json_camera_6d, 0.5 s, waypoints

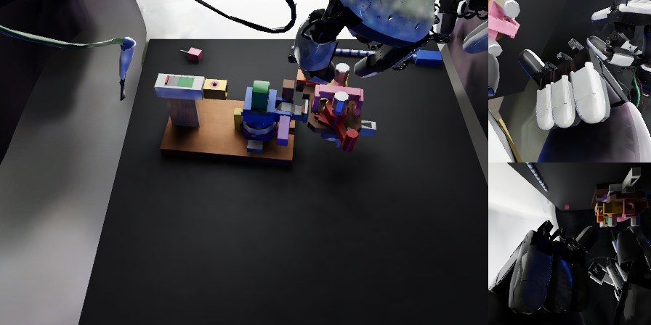R 254 -151 483, -78 63 7, 46 64 -61, 22, tips 40 96 67, 43 48 72, 23 74 4, 38 72 -10, 49 71 -26. L 111 -101 446, 4 75 66, 99 -10 6, 22, tips 34 -96 74, 34 -47 75, 17 -76 7, 31 -76 -4, 42 -80 -24. Camera 463, -3 -56 -83
{"right": {"position": [0.254, -0.151, 0.483], "rotation": [0.429, 0.443, 0.787, 0.461, 0.642, -0.613], "gripper": 0.022, "thumb": [0.040, 0.096, 0.067], "index": [0.043, 0.048, 0.072], "middle": [0.023, 0.074, 0.004], "ring": [0.038, 0.072, -0.010], "little": [0.049, 0.071, -0.026]}, "left": {"position": [0.111, -0.101, 0.446], "rotation": [-0.116, -0.650, 0.751, 0.993, -0.105, 0.062], "gripper": 0.022, "thumb": [0.034, -0.096, 0.074], "index": [0.034, -0.047, 0.075], "middle": [0.017, -0.076, 0.007], "ring": [0.031, -0.076, -0.004], "little": [0.042, -0.080, -0.024]}}

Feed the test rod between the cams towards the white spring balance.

{"right": {"position": [0.307, -0.105, 0.542], "rotation": [0.711, 0.618, 0.336, 0.058, 0.424, -0.904], "gripper": 0.039, "thumb": [0.040, 0.101, 0.068], "index": [0.043, 0.043, 0.073], "middle": [0.023, 0.074, 0.005], "ring": [0.038, 0.072, -0.009], "little": [0.049, 0.071, -0.026]}, "left": {"position": [0.111, -0.100, 0.446], "rotation": [-0.116, -0.650, 0.751, 0.993, -0.105, 0.062], "gripper": 0.028, "thumb": [0.034, -0.096, 0.074], "index": [0.034, -0.048, 0.075], "middle": [0.017, -0.076, 0.007], "ring": [0.031, -0.076, -0.004], "little": [0.042, -0.080, -0.024]}}
